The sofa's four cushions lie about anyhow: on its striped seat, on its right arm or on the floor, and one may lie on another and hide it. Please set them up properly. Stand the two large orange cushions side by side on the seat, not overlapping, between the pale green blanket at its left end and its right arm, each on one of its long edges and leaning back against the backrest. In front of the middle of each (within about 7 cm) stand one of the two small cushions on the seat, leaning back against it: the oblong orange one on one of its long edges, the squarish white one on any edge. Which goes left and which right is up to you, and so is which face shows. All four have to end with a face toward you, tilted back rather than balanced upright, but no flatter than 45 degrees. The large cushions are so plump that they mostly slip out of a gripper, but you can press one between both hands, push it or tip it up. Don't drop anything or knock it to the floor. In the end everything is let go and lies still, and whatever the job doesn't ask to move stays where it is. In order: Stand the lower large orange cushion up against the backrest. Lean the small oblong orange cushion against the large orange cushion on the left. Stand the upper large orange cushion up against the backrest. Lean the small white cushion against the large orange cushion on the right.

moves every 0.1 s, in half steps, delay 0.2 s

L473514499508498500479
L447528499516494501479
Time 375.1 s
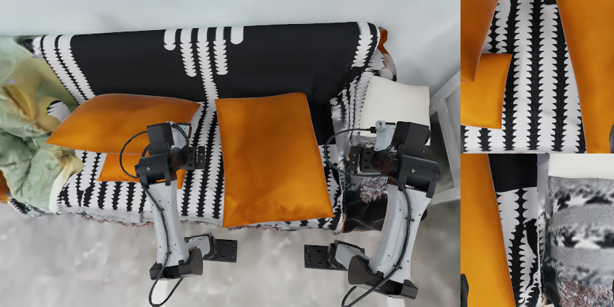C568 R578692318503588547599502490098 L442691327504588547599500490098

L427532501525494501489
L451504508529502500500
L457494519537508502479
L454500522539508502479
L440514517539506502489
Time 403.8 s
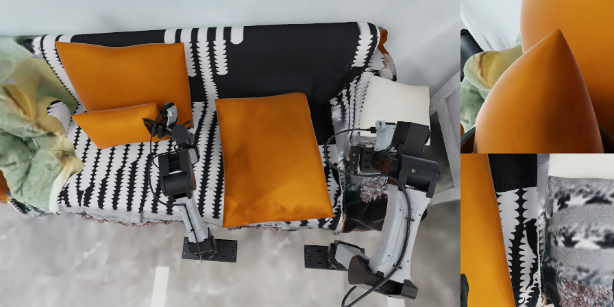C568 R578692318503588547599502490098 L392722382417485554539554575073

L530574486499498484490
L532576487499498484490
L532578489497500484490
L525562495501502485490
L518546500505506487490
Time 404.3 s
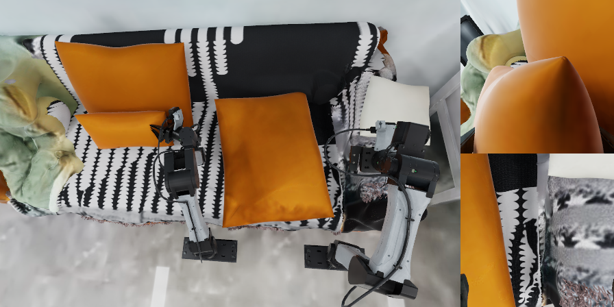C568 R578692318503588547599502490098 L396730379413490548535557575073

L513532505508508488526
L512528508508510490526
L512526510506510491523
L512520508501508496500
L512514508502508498500
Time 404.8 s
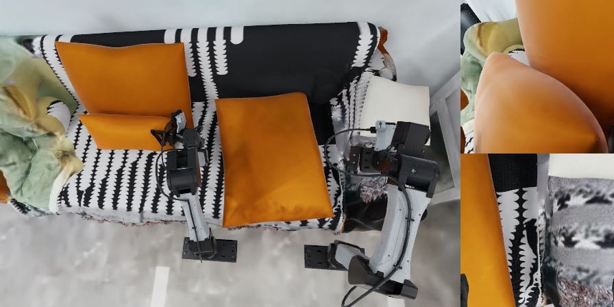C568 R578692318503588547599502490098 L397734377412494546536554576097

L510512508500508498500
L527510494500508498500
L545506480500508498500
L561502469500508500500
L562482464506504501500
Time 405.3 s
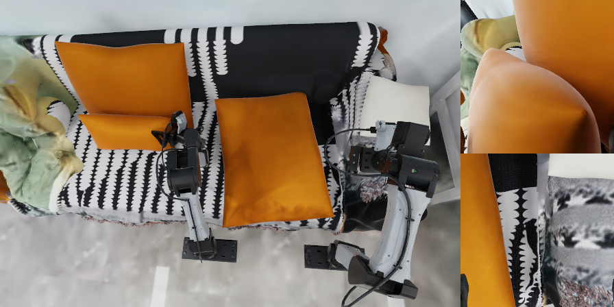C568 R578692318503588547599502490098 L398737377412495548538555575098

L556456456512502499500
L550436445516498499500
L542416438520496498500
L536412439522494497500
L529420445520494496500
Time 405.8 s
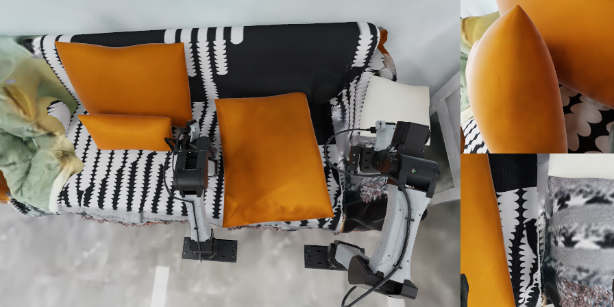C568 R578692318503588547599502490098 L411742369415500552542561568098

L520434451518494496500
L516444458516496497500
L511454463512496498500
L512460469511498496500
L511460473511498496500
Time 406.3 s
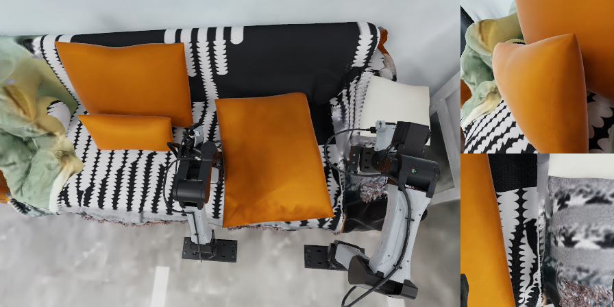C568 R578692318503588547599502490098 L417733361414499551541558570098

L509462476511498496500
L508468478507498496500
L508472478505498497500
L508474478506498499500
L506476482506498499500
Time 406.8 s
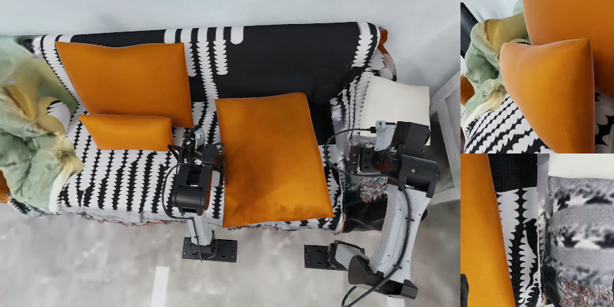C568 R578692318503588547599502490098 L418730357414498551541556572098

L503478487506498499500
L502474489508498498500
L500474492508500498500
L500474492508500498500
L500476492508500498500
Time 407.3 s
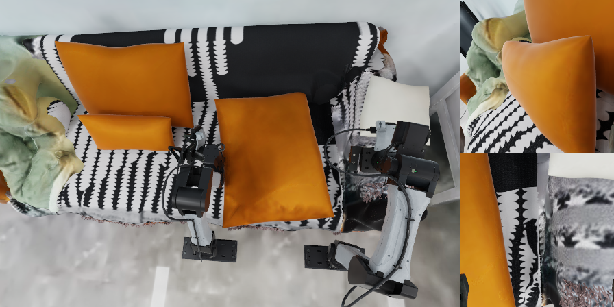C568 R578692318503588547599502490098 L419730356414499550541556572098

L500476492508500498500
L500476492508500498500
L500476492508500498500
L500476492508500498500
L501478494506500499500
L501488496
hold
L502504498
hold
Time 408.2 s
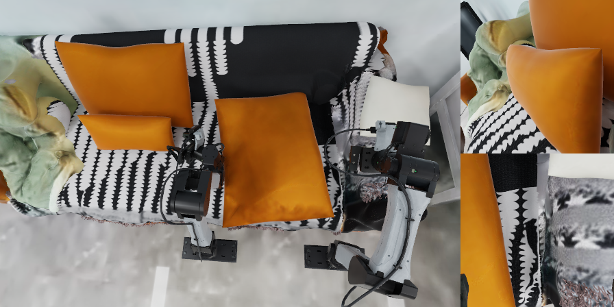C568 R578692318503588547599502490098 L419726355414497550541553574098

hold
R508488527503506495486 L509506496494500491489
R515476554507510492486 L515510493490500482489
R525464579510516490492 L518510490487502476494
R522468567512514489500 L512516491488500480500
R515470570514514487481 L510526498484500483488
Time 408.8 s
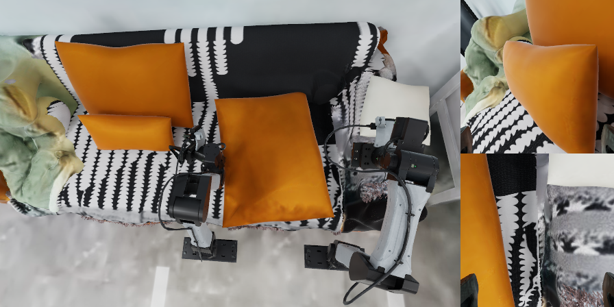C568 R579691322505588547599501489084 L421726354414502551545552573088

R508470576513512483481 L511528504485500485488
R504464589515510483490 L514518507487502484494
R495478593512504481473 L515506503490502482500
R484490589510500480473 L516502499492502479500
R482494569506498482486 L514502499492502481500
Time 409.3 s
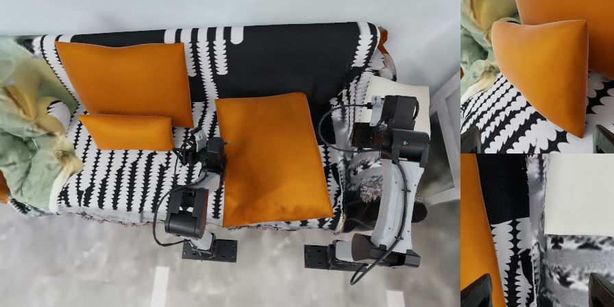C568 R579687336512586550599494486059 L423729352415515550550553568076

R473508557501494485481 L520510496487502476488
R467522546498490488481 L523516495481504469488
R465524538496488491490 L523512495483504469494
R461540529491488494487 L524514489481502467488
R463556520483488495487 L525518484478502466488
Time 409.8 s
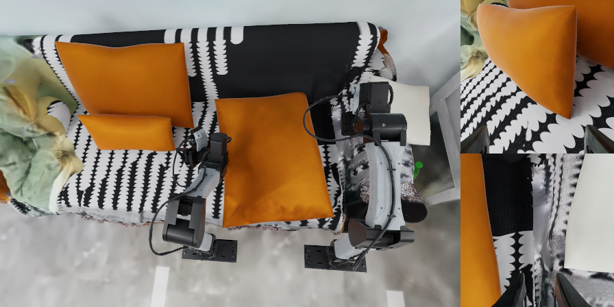C568 R572691347515586548599487493021 L426730351418529550557550565065

R464562514481488498494 L528518486479502468494
R467580507474492501493 L529516484478502466489
R469590498469496507493 L529514482478502464489
R472586496469498509500 L527510484480502465494
R473592489466504513500 L529510482480502463487
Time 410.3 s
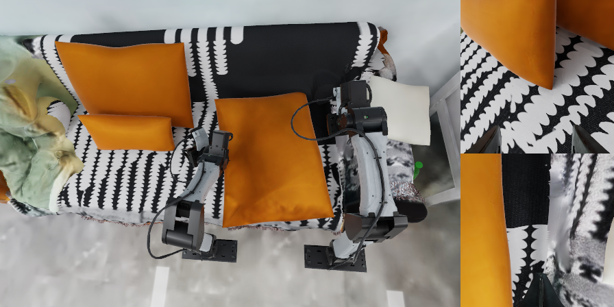C568 R564700349512591540599487502000 L430733349426550546567545559046

R474596485463510516500 L531510481478502462488
R478582482466512515500 L525506484481502467494
R483588477461518518500 L527506482480502463488
R486592474459524519500 L530510479477502460488
R492600471455532520500 L534510477474502454484
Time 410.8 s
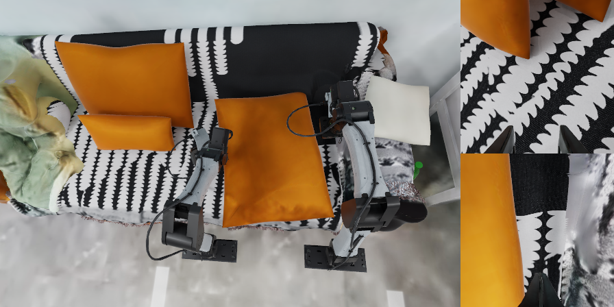C568 R561715350506597525600493500000 L436735346440568541577536553028

R495602468451536520500 L534508477473500450490
R502598463451542520500 L535512474471502449491
R504590460451544519500 L539516471469502449500
R502584461453544518500 L543518471467504450495
R500576459454544516500 L543520473467504450500
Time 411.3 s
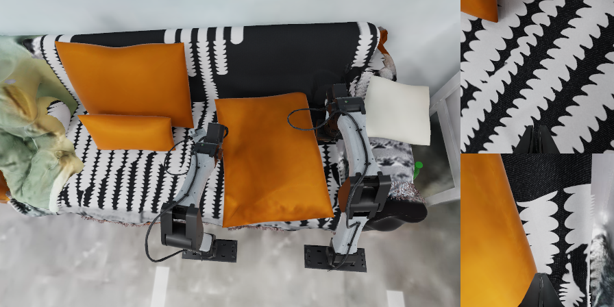C568 R561732350498600504599503483000 L442737343461586532585521548003

R497552464464534512500 L532520479471504461500
R495526468473522510500 L532524477469504461500
R494508471479512506500 L538524476469506458500
R494502473483508506500 L529518484475506467500
R496502472482506504500 L529516484475508467500
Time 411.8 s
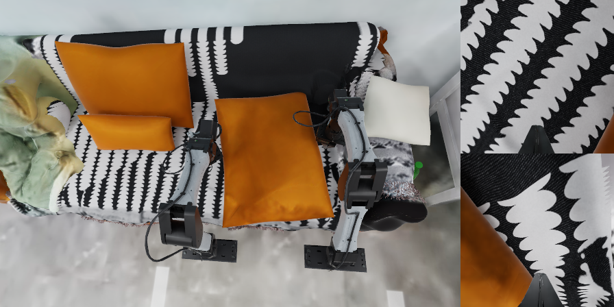C568 R562744348491599490593505464000 L448739339484597520589505546000

R497504474482506504500 L529514484475508467500
R499504474484504503500 L527514484475508467500
R499504474484504503500 L521512485480508474500
R499504474484504503500 L519510486481508475500
R499504474484504503500 L520510488481508475500
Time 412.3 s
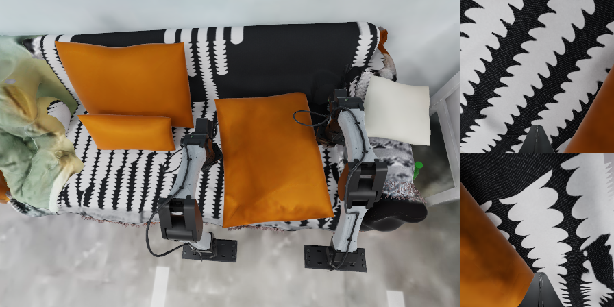C568 R561744348490599489593506463000 L453741336501599510589494545000

R499504474484504501500 L520510488480506474500
R499504474484504501500 L522512487480506472500
R497504476484504501500 L520508488482506475500
R497504478486504503500 L514504491486506481500
R498504480488502502500 L511502494489506486500
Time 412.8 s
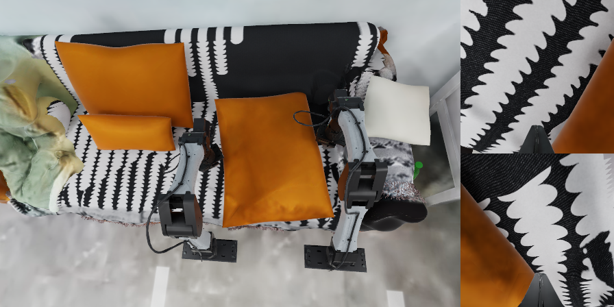C568 R561744347489599488592505462000 L455743334513599504589487544000

R498504480488502502500 L505502497489504488500
R498504480488502502500 L504502497490504490500
R498504480488502501500 L504502497490504492500
R498504480488502501500 L502504498490504492500
R500504480488502501500 L502504498490504492500
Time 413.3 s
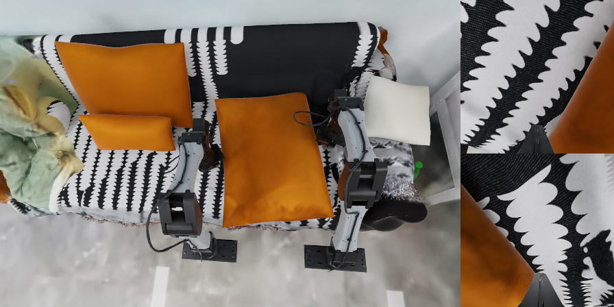C568 R561744347489599488592506462000 L457743334517599502588484544000

R500504480488502501500 L504502497490504492500
R500504480488502501500 L502502498490504492500
R500504480488502501500 L504502497490504492500
R500504480488502501500 L504504497490504492500
R499504484490502502500 L504504497490504492500
R499502488492502502500 L502504498490504492500
R499500494 L502504498490504492500
L502504498490504492500
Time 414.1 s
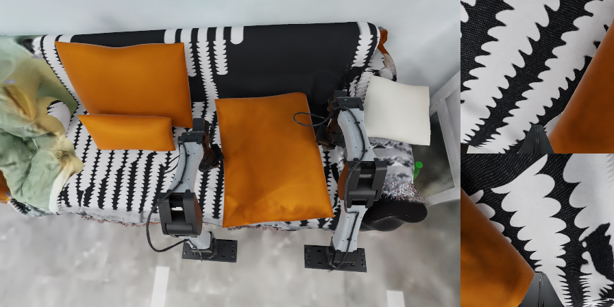C568 R561744345489598484592504461000 L457743334517599502588484544000

L502504498490504492500
L502504498490504492500
L504504497492502493500
L503502493495502495500
L503498495
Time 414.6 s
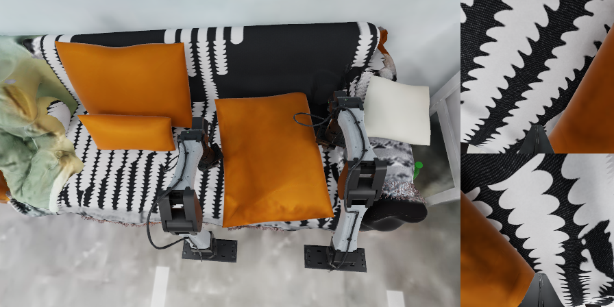C568 R561744345489598483592504461000 L457743334518598499588484544000

hold
hold
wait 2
R499524504 L499524516
R497550507 L499550533
R497550507 L499550533
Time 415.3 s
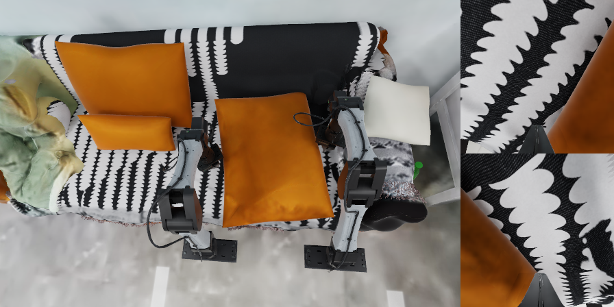C568 R561744345488598483592504461000 L457743334520598497589483543000

R490566510499498504500 L508556539507498494500
R479574517502498510500 L517556541512496489500
R466572513503498514500 L532560534509494486500
R453568510501498516500 L543566522505492485500
R435552510503496516500 L552550514504494489500
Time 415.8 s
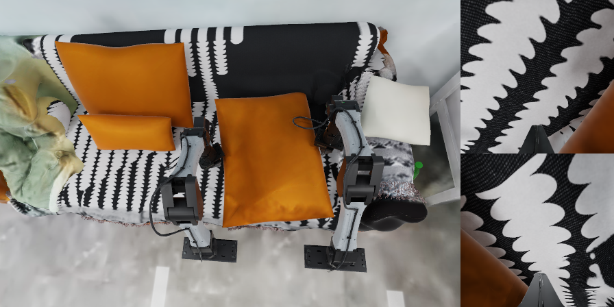C568 R561753344486597478591504459000 L458752338523597495588482544000

R418540509505496513500 L560534512506494491500
R402536508507496515500 L558526502506494491500
R386534510510496516500 L551526491507496492500
R366530512514494519500 L534524477509496492500
R346530514518494525500 L518524459509498492500
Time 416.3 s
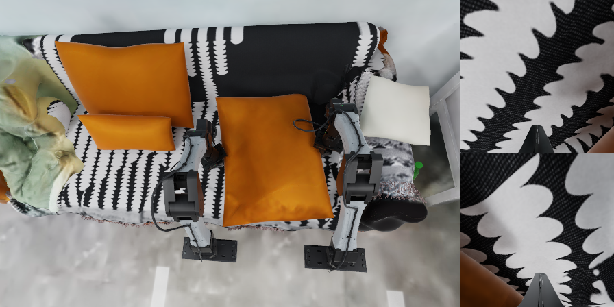C568 R561757344487597478590502457000 L460757339525597496586480547000

R345530512512492530500 L521522463504498491500
R348532505507492535500 L525520472500500492500
R352534494500492539500 L527518484500502492500
R353534490498492541500 L528518488500502492500
R354532488496490542500 L530518488500502492500
